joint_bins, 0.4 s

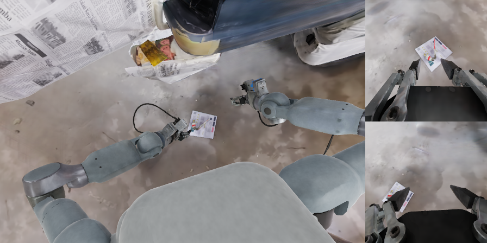R joints -19 10 -60 111 93 -12 29, 392 -366 198, 50 2 -87, 5 -100 0, 101. L joints 20 -56 69 -95 -49 21 -9, 337 -88 124, 25 -61 -75, -93 -38 0, 50. Camera 109 8 1191, 23 -7 -97, -30 -95 0

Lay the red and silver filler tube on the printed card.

128 128 128 128 128 128 128 255 121 154 125 105 128 130 137 151
